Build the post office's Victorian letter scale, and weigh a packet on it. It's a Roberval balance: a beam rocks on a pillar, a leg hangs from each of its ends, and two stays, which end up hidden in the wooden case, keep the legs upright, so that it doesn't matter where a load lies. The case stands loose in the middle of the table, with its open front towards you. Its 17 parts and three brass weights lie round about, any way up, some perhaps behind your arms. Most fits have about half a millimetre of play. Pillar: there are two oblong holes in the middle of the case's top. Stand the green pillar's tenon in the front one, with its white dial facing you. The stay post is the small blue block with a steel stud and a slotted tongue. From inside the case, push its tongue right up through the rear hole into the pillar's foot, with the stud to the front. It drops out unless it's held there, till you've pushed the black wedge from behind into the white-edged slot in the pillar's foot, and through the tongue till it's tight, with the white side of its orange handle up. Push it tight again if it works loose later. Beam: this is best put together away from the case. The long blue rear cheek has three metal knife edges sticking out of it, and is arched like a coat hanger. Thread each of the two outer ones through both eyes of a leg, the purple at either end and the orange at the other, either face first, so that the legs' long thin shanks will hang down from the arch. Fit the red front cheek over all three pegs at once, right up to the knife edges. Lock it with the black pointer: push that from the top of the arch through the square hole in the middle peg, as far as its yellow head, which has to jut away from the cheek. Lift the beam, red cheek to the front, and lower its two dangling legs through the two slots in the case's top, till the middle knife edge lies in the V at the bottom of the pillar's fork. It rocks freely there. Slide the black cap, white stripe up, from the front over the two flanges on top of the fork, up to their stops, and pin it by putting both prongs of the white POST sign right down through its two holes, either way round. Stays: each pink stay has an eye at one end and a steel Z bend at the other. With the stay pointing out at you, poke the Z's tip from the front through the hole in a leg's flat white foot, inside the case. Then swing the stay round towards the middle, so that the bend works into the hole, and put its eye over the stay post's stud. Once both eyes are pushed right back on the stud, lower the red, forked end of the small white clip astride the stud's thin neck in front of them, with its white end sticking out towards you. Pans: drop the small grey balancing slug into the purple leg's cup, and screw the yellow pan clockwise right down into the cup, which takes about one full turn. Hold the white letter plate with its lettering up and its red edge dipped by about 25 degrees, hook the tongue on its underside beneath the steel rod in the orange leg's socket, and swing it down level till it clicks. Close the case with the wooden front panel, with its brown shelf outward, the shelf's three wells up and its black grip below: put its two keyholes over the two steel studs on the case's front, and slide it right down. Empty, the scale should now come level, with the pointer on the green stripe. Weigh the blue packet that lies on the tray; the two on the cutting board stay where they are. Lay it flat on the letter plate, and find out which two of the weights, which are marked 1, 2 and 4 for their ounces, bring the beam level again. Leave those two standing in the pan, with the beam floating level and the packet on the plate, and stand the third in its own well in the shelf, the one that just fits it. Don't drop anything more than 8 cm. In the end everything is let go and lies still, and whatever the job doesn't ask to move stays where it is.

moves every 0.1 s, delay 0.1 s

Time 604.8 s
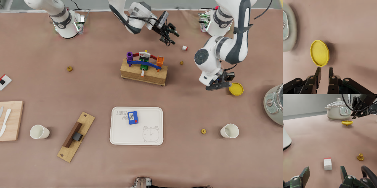C569 R557745437582538458454501411060e432630444 L623739358564577497423564503016e593604445

R497502501 L500498502
R497502501 L500498502
R498501501 L500499502
R498500501
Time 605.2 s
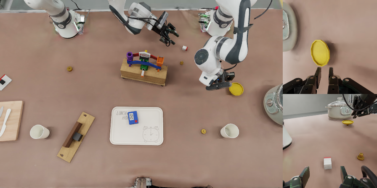C569 R557745437583538458455501411060e432630444 L623738358564576497424565503016e593604445

hold
hold
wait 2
R505507497500500500488
R511514495500501500488
